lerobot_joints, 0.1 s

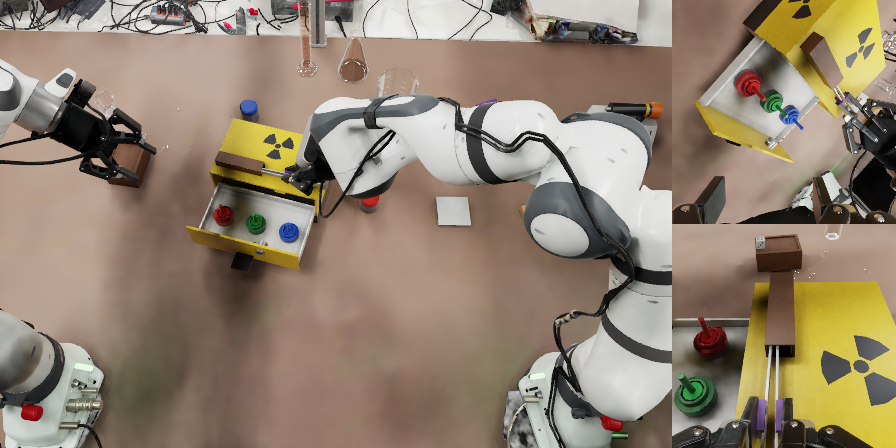R joints 42 30 15 -109 99 170 -120, 429 61 148, 17 69 -70, 97 -25 0, 20. L joints -22 -17 19 -148 -49 114 -4, 371 341 272, -14 -75 -64, 54 -60 59, 65. Camera -198 -30 1184, 44 -1 -90, 2 -100 2
{"right_j1.pos": 41.8, "right_j2.pos": 29.6, "right_j3.pos": 14.7, "right_j4.pos": -109.0, "right_j5.pos": 98.6, "right_j6.pos": 170.2, "right_j7.pos": -119.8, "right_grip.pos": 22, "left_j1.pos": -21.7, "left_j2.pos": -16.6, "left_j3.pos": 19.3, "left_j4.pos": -148.1, "left_j5.pos": -48.9, "left_j6.pos": 114.0, "left_j7.pos": -4.0, "left_grip.pos": 73}

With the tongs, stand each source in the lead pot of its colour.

{"right_j1.pos": 43.3, "right_j2.pos": 34.0, "right_j3.pos": 14.5, "right_j4.pos": -102.8, "right_j5.pos": 94.8, "right_j6.pos": 171.4, "right_j7.pos": -115.5, "right_grip.pos": 11, "left_j1.pos": -21.7, "left_j2.pos": -16.6, "left_j3.pos": 19.3, "left_j4.pos": -148.1, "left_j5.pos": -48.9, "left_j6.pos": 114.0, "left_j7.pos": -4.0, "left_grip.pos": 73}
